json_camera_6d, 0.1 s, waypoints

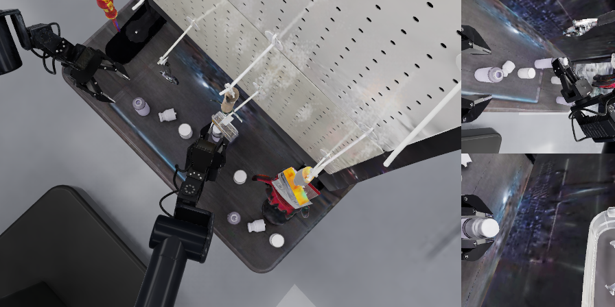R -32 -52 1315, 30 -75 59, 94 35 -3, 27. L -266 -154 1291, 68 47 57, -51 86 -10, 56. Camera 1401, 1 -11 -99
{"right": {"position": [-0.032, -0.052, 1.315], "rotation": [0.182, -0.558, -0.810, 0.936, 0.351, -0.032], "gripper": 0.027}, "left": {"position": [-0.266, -0.154, 1.291], "rotation": [0.534, 0.223, -0.816, -0.507, 0.856, -0.098], "gripper": 0.056}}

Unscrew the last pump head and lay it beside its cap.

{"right": {"position": [-0.034, -0.051, 1.317], "rotation": [0.185, -0.563, -0.805, 0.936, 0.351, -0.031], "gripper": 0.000}, "left": {"position": [-0.266, -0.154, 1.291], "rotation": [0.536, 0.228, -0.813, -0.515, 0.851, -0.100], "gripper": 0.056}}
